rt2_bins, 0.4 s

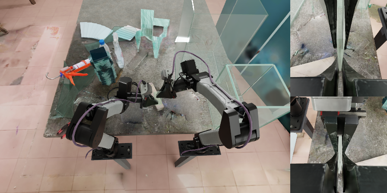R 228 -23 190, -4 94 -33, 100 3 -4, 5. L 226 -14 125, 1 -98 -20, -100 -2 4, 5. Camera -169 43 868, 50 0 -87, -4 -100 -2

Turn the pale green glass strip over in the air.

0 128 128 128 128 126 129 255 129 128 128 127 128 126 208
